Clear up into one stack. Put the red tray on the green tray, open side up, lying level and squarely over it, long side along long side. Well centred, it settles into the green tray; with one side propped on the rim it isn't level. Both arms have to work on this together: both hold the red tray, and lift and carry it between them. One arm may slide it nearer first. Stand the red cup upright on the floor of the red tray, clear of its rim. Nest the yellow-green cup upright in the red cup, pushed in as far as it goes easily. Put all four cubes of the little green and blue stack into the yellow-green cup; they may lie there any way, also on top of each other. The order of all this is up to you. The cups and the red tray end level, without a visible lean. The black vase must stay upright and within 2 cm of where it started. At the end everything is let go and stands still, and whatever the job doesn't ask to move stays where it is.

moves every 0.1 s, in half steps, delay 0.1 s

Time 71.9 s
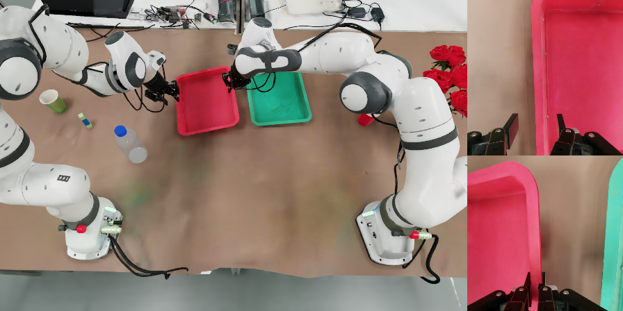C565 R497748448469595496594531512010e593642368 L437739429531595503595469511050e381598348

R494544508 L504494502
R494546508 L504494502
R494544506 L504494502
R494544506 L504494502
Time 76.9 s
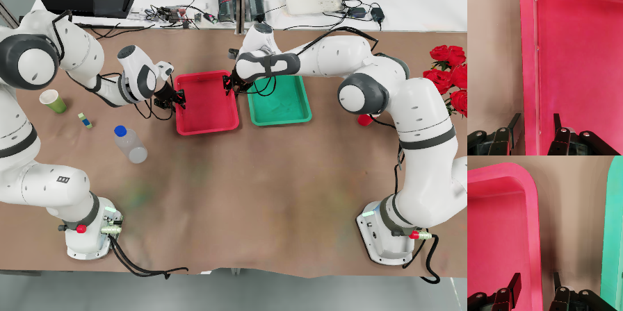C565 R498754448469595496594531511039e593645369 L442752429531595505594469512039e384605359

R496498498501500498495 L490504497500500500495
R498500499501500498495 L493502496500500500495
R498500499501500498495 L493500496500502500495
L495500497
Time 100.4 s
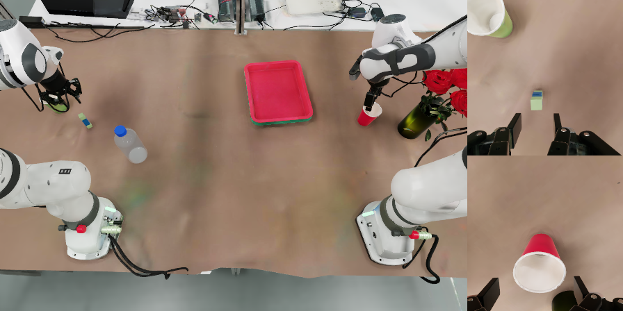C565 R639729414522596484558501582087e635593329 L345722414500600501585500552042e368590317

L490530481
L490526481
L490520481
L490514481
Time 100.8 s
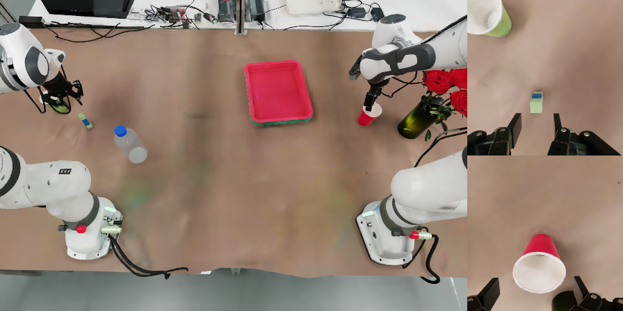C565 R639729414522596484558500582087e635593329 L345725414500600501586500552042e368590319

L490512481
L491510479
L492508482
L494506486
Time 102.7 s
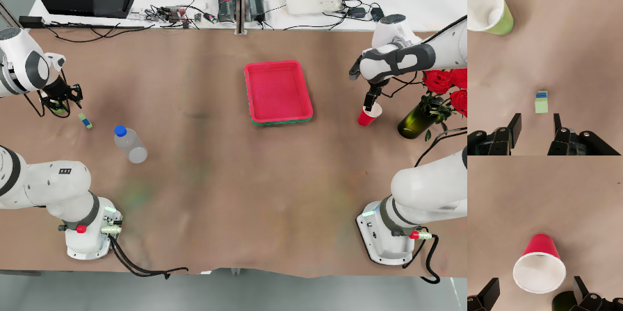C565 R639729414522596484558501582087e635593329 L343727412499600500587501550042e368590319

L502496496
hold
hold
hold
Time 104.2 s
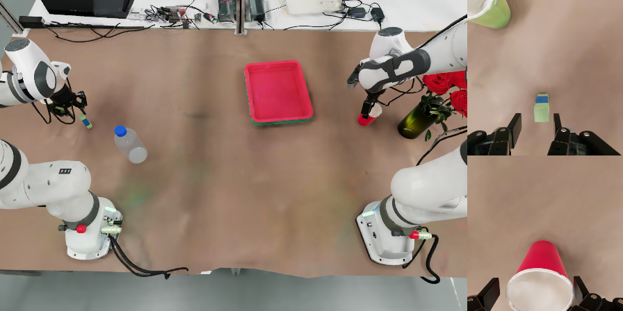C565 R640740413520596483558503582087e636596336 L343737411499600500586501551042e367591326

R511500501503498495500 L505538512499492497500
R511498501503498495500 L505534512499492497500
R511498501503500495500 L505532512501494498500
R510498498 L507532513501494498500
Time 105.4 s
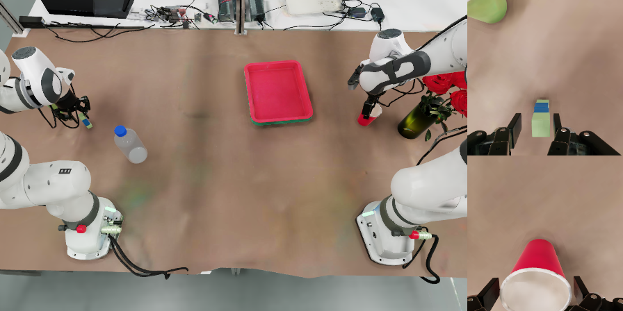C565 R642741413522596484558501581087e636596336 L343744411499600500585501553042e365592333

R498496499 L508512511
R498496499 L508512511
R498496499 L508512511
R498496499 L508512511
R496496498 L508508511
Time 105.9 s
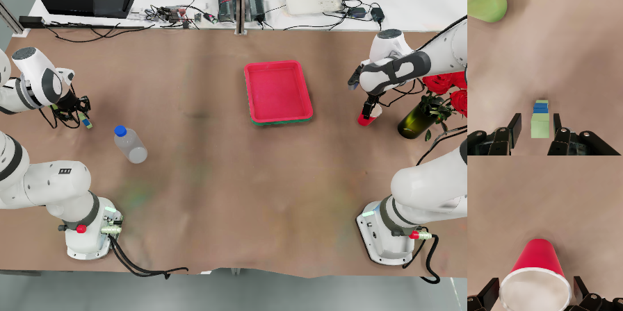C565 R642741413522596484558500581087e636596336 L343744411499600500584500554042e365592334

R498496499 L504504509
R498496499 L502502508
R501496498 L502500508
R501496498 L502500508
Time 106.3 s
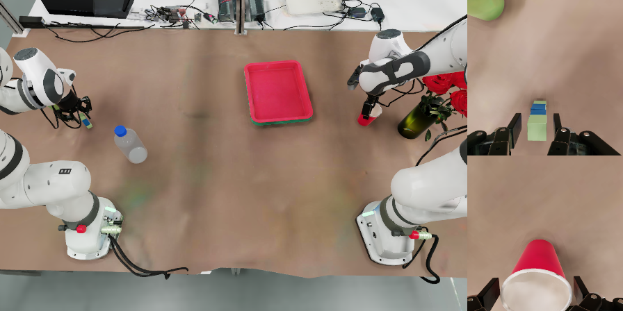C565 R642741413522596484558500582087e636596336 L344745412500600500584500554042e365593335

R501496498 L502498508
R501496498 L501498507
R501496498 L501498507
R501496498 L502500505
L502500505
L502500505
L502500505
L502500505
L502500505
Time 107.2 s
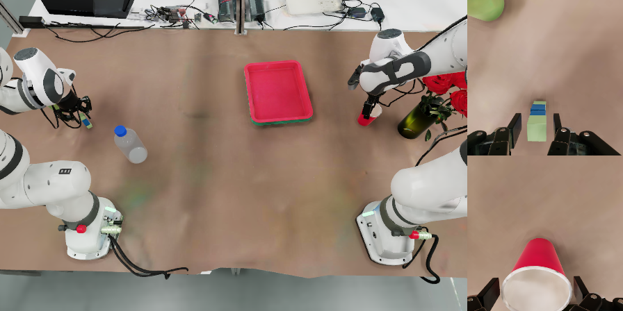C565 R642741413522596484558500582087e636596336 L344745412500600500584500554042e365593335

L502500505
hold
hold
hold
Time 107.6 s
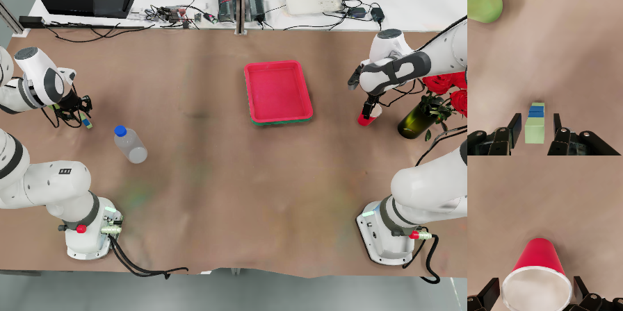C565 R642741413522596484558500582087e636596336 L344745413500600500584500554042e365593336

hold
hold
R500500500500500500460 L501498498500500500460
R500500500500500500460 L501498498500500500460
R499500502500500500460 L501498498500500500460
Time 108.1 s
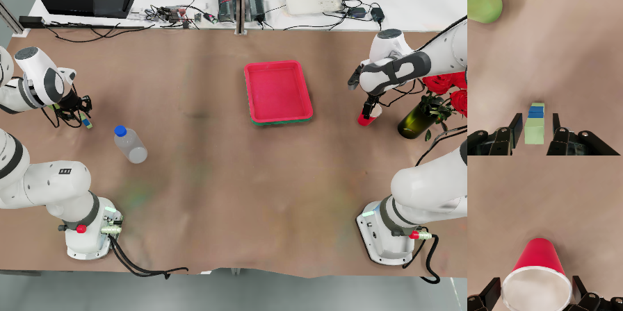C565 R642741413522596484558500582080e636596336 L344746413500600500584500554035e365593336

R500500500500500500460 L501498498500500500470
R500502500500500500460 L501498498500500500480
R500502500500500500460 L501498498500500500480
R500502500500500500460 L501498498500500500480
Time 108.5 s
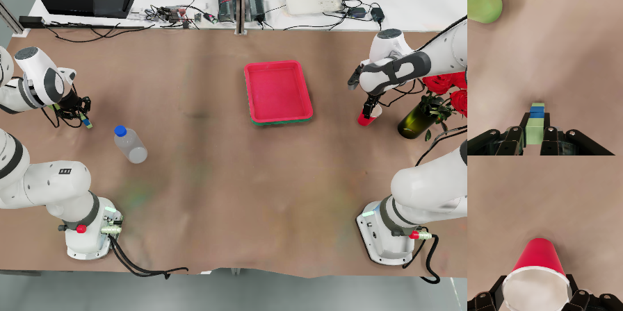C565 R642741413522596484558500582072e636596336 L344746413500600500584500554020e365593336

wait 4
R500476500 L501474498
R500450500 L501448498
R487410502 L486412504
R477378501 L473382513
R444388502 L447392524
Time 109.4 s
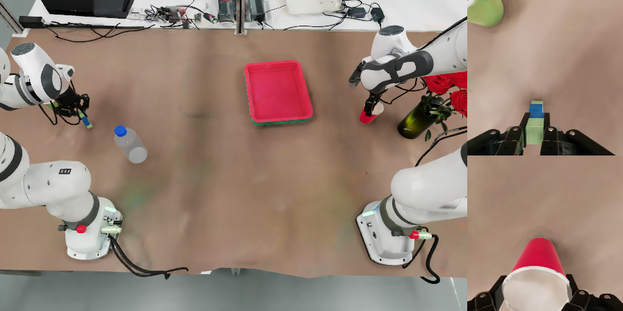C565 R642735414524596485558498581072e635595332 L344740414500600500584499554020e366592332

R418412506 L423414529
R404444506495498504490 L412444530
R397472506493500505490 L404464531496502503490
R396486508491502504490 L403474537494504503490
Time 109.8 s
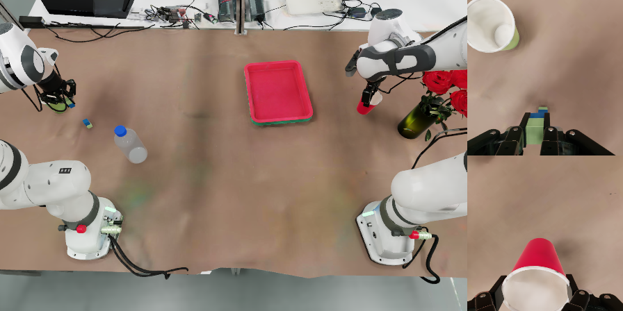C565 R633723415524596488556496583072e633592325 L336726419501600503583498556020e366591326

R396494513491504504490 L403480541494504503490
R394498516491504504490 L401486545492504502490
R390500519491506504490 L400488547493504501490
R390502519491506504490 L400490547493504501490
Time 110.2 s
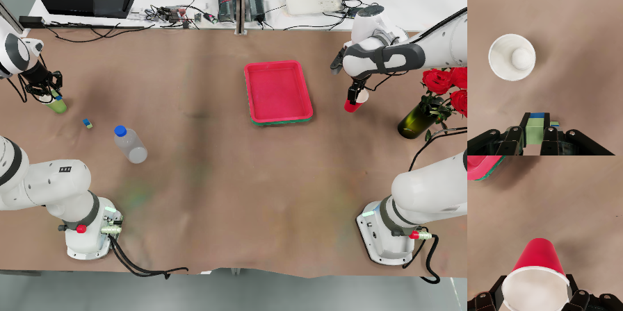C565 R619721417525596488556496583072e630593326 L325721425500600503583499556020e364592330

R390502519491506504490 L405504547496504500490
R389502520491504504490 L412516546496504500490
R390500519491504504490 L417528542494504499490
R389500518491506504490 L439538529494502499490
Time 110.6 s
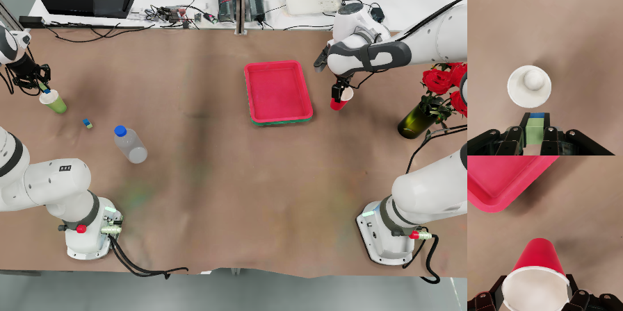C565 R605721419524596489556496583072e628594331 L313720432499600502583500555020e361594337

R389500518491506504490 L457544518495502497490
R389500518489506503490 L473546508
R389502518489504503490 L480534503
R388502520489504503490 L480520503
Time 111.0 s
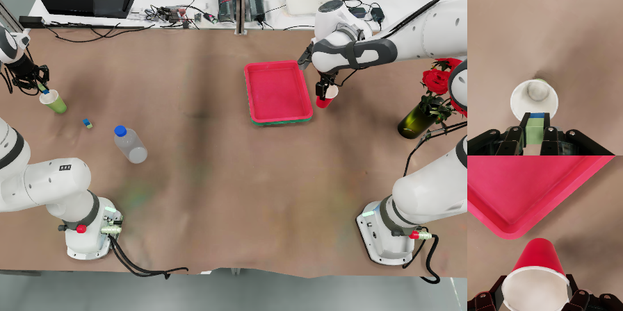C565 R590720422524596489556496583072e624597336 L309725435500600500583500555020e359597344

R390502519489504503490 L480510503
R390502519490504502490 L480506503
R390502519490504502490 L480506503
R392502520490504502490 L480506503
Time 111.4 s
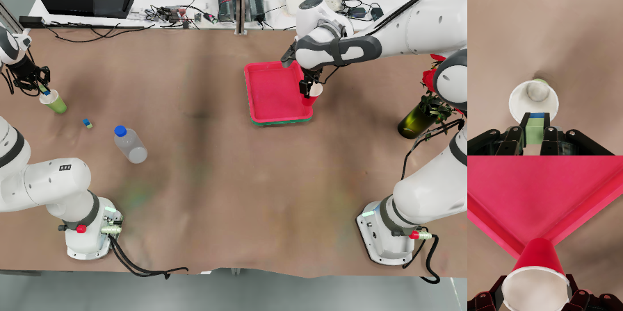C565 R575720424523597488556497583072e620601343 L309727435500600499583500555020e358597345

R393502522490504502490 L481506501
R395502523491504500490 L481506501
R397502524493504501490 L481506501
R397508524494502499490 L481506501
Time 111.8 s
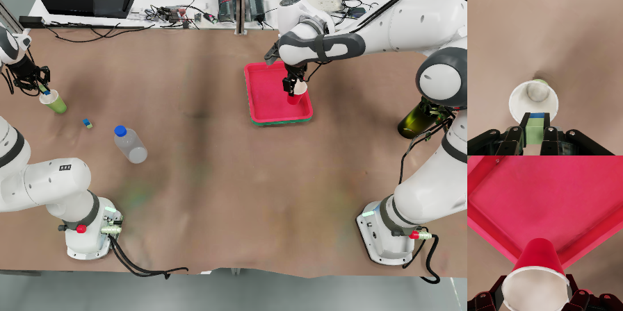C565 R561719426522597487557498582072e615606349 L309727435500600500583500555020e358597346

R397514524494502499490 L481506501
R409516522492502498490 L481506501
R426532520492502498490 L487506502
R440544518492504498490 L493504501
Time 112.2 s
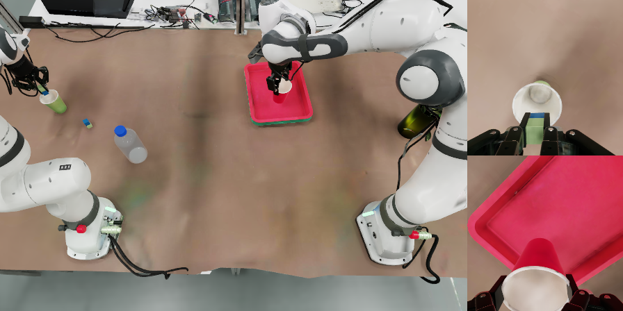C565 R547720428522597488556498583072e609612354 L307727435500600500584500555020e358598346

R462538516492504498490 L497504501
R477542513492504498490 L499502502
R488540510494502499490
R494538508494502499490
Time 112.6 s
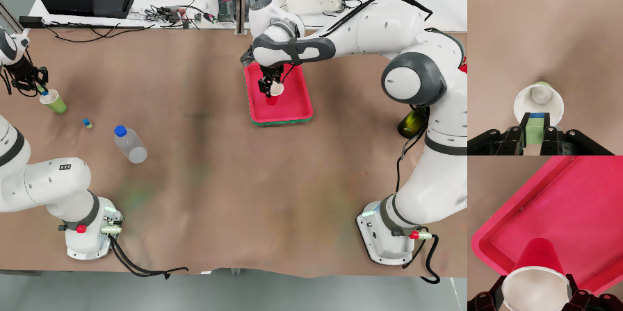C565 R541726429522597486557498582072e605618358 L307727435500600500584500555020e357598346

R493532505
R492530507
R491526509
R490526510
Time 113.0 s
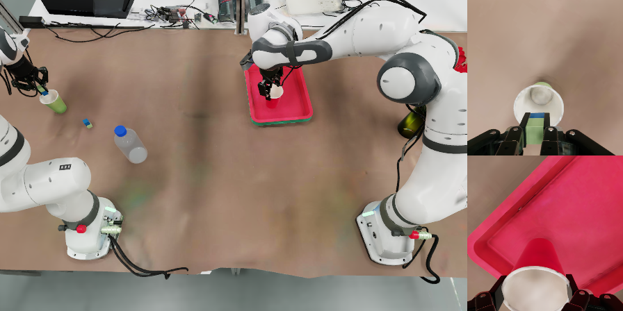C565 R541730429523596485557499582072e604620360 L306727435500600500584500555020e357598346

R490528510
R490528510
R490524510
R490520510
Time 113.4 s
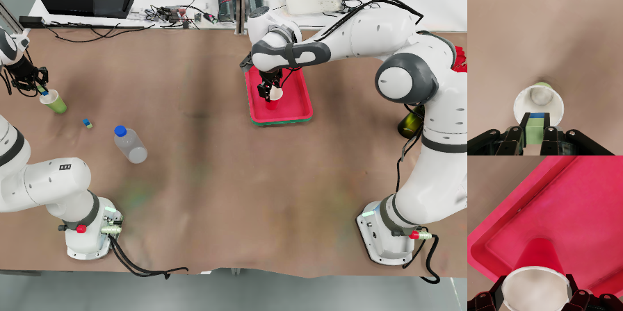C565 R541733429523596485557499582072e604621361 L306727435500600500584500555020e357598346

R491514509
R493510510
R493508510
R493508510
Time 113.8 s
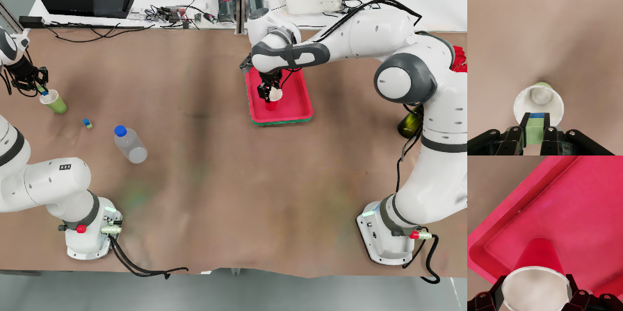C565 R541734429523596484557500582072e604622361 L306727435500600500584500555020e357598346

R493508510
R493508510
R493508510
R494506508
R495504504
hold
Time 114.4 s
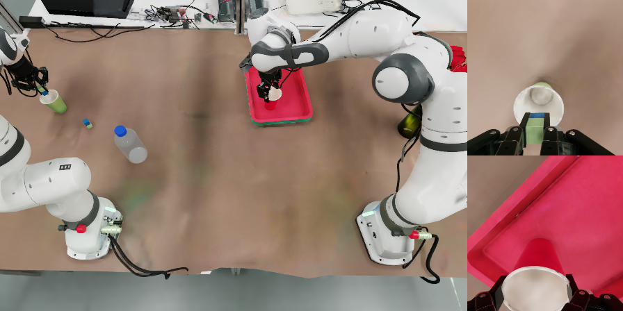C565 R541735430523596484557500582072e603623362 L306727435500600500584500555020e357598346

hold
hold
hold
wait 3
R502500496498500499516
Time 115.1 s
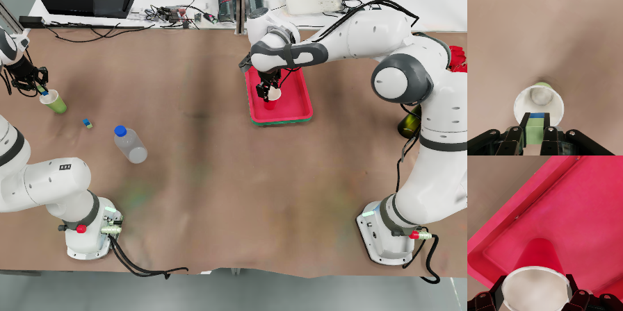C565 R540735430522596484557500582072e603623362 L306727435500600500584500555020e357598346

R502500496498500499516
R501498498500500500516
R501498498500500500510
hold
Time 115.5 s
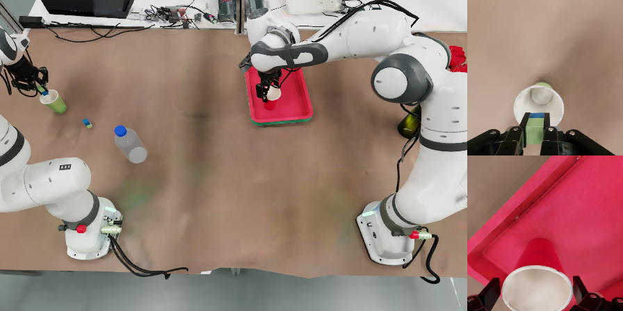C565 R540735430522596484557500582087e603623362 L306727435500600500584500555020e357598347

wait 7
R501474498 L500516500
R501448498 L500532500
R510420494 L500544500
R522402489 L499550497
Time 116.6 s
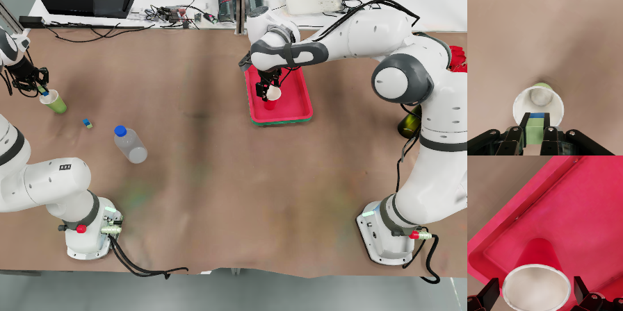C565 R540733431522596485558499582088e604622362 L306729435500600500584500555020e357599348

R527400483497502501500 L501548498
R547414475498508504500 L502544496
R569432469500512509500 L504542497
R588448463502516510500 L504538497
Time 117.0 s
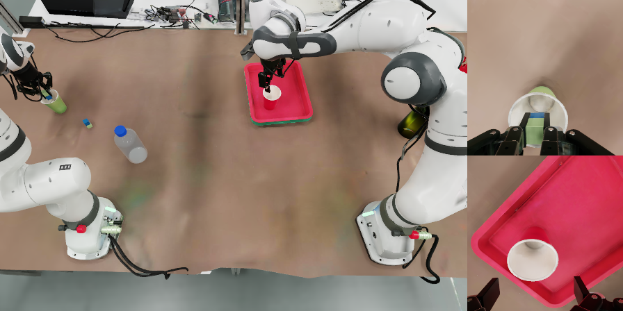C565 R543719432522597487559497580088e606616357 L306736435500600500584500555020e356601351

R599460458503516511500 L506536497
R602464457505516512500 L506534497
R600468453505516512500 L508532498
R600470453508516511500 L508524498
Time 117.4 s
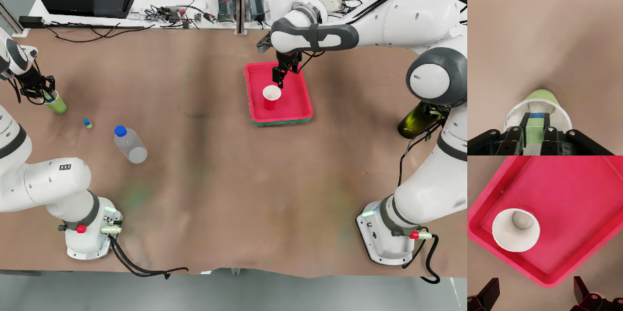C565 R555713430518597487567498575088e614607350 L305741435500600499584500555020e355603354

R600470453510514512500 L509514496
R599470455510514512500 L509506496
R599468455510514512500 L506502497
R599468458510514512500 L508500498
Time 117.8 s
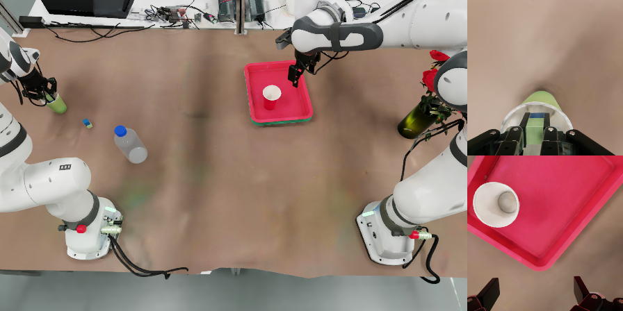C565 R569708426514598489573497568088e621599339 L305743435500600499584501555020e355604356

R597468459510514512500 L508502498
R596470460510514512500 L509502496
R596470460511514513500 L509502496
R592472463511514513500 L509502496
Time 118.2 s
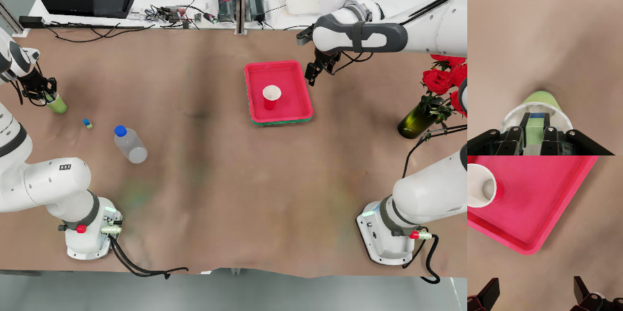C565 R582703423509599492579497561088e626593327 L305743435500600499584501555020e355604356

R585472464511512513500 L509502496
R575476465510510512500 L509502496
R563480470509508509500 L507500495
R550486474509506509500 L503500495
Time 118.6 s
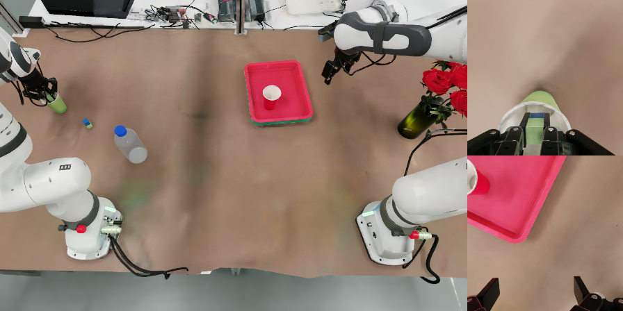C565 R595698420505600495584498555088e629591316 L306743435500600500584500554020e355604356

R541490479507504508500 L500496496
R527496483505502507500 L499496497
R524498485505502507500 L499496497
R520498488505502507500 L499496497
